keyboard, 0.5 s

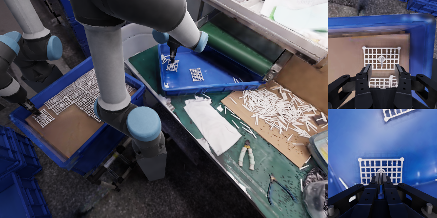R 58 668 718, 0 100 0, -16 0 -99, 4. L -603 660 373, -6 100 -2, -80 -3 60, 42. Camera 729, 1 87 50, 100 -1 0

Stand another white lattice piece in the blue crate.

R> r22 x4 L> a14 r11 s11 x1
